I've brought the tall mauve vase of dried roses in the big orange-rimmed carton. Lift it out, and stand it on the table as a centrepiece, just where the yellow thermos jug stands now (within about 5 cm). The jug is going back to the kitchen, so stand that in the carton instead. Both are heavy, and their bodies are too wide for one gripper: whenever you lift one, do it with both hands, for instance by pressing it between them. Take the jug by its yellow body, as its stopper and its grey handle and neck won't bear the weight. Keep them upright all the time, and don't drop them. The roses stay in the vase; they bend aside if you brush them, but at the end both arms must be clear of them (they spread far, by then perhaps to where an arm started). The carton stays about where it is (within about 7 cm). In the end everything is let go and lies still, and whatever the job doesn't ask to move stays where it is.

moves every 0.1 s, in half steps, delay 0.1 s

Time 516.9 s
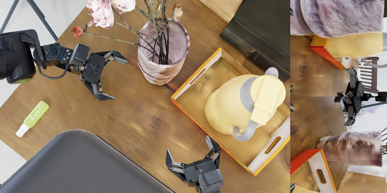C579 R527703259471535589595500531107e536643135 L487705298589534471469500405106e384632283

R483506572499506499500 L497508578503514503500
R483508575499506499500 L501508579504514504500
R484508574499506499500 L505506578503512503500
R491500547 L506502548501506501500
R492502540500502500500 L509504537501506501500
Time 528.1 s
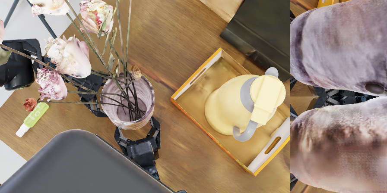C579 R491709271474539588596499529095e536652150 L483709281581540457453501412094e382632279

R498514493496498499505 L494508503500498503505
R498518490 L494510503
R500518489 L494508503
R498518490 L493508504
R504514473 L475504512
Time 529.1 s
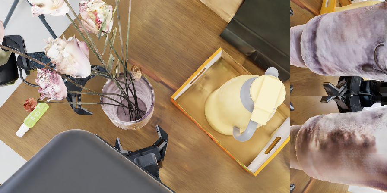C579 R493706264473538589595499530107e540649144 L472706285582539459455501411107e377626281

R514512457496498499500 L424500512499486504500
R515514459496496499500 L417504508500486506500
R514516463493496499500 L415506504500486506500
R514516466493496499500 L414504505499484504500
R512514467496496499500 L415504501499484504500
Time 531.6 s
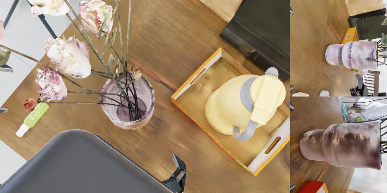C579 R504701244466537587593499537107e554634132 L411699290593537496496501400107e365613269

R504518487 L492506500
R504518487 L493506502
R501518487 L493506502
R501518487 L494504503
R501518487 L496504501
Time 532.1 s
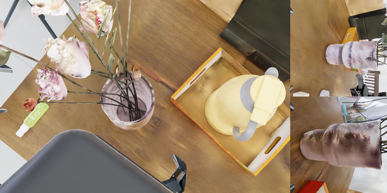C579 R504701244466537587593499536107e554634132 L411699290593537496496500400107e365613269

R501518487 L496504501
R501518487 L494504500
R501518487 L493504502
R501514490 L493504502
R500508494 L496504501
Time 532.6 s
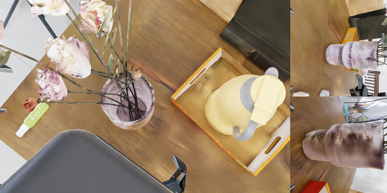C579 R504702243466538586593499537107e554634132 L411699290593537496496500400107e364613269

R500506497 L496504501
R500504497 L496504501
L496504501
L496504501
L496504501
L496504501
L496504501
hold
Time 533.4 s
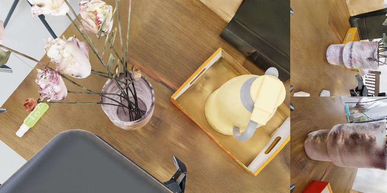C579 R504703243467539586593499537107e554633132 L411699290593537496496500400107e364613269

hold
hold
hold
hold
hold
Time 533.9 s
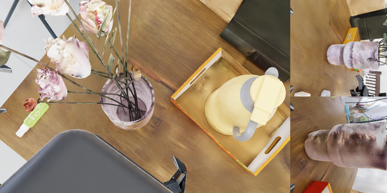C579 R504703243467539586593499537107e554633132 L410700290593538496496500400107e364613269

hold
hold
hold
hold
hold
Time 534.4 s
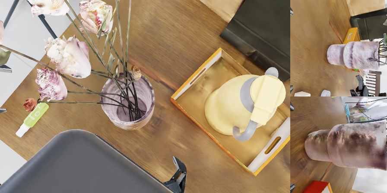C579 R504703243467539586593499537107e554633132 L410700290593538496496500400107e364613269

done
